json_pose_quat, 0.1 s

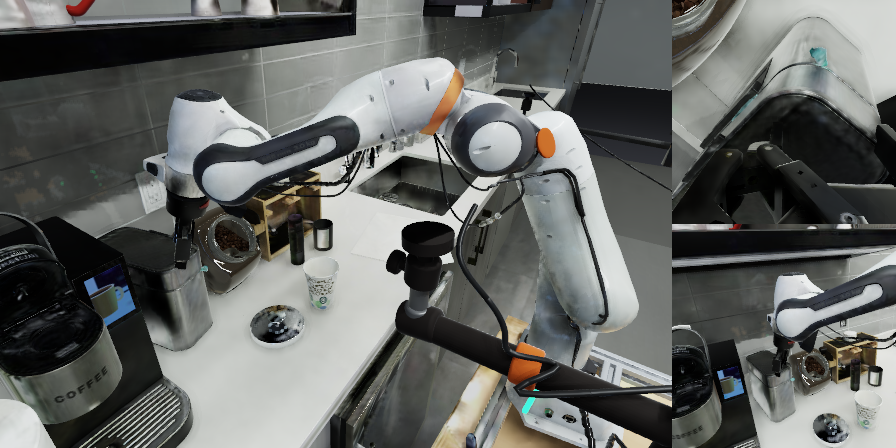R 670 383 388, 27 13 -95, -79 60 -14, 68. Camera -2 724 851, 53 -69 -50, -79 -61 0
{"arm": {"position": [0.670, 0.383, 0.388], "rotation": [0.151, -0.449, 0.880, -0.004], "gripper": 0.068}}

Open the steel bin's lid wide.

{"arm": {"position": [0.683, 0.381, 0.395], "rotation": [0.172, -0.444, 0.878, 0.048]}}
